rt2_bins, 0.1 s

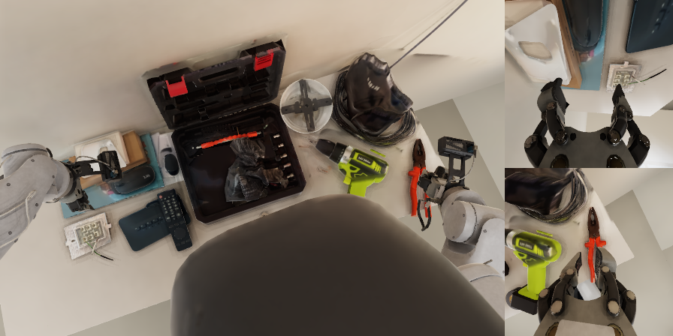R 225 -467 97, 54 -24 -80, -48 -87 -6, 24. L 462 340 97, 8 -1 -100, -100 2 -8, 85. Camera 170 12 1007, 23 -8 -97, -33 -94 0

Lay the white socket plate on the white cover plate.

0 128 128 128 128 128 128 201 123 132 126 128 129 129 77
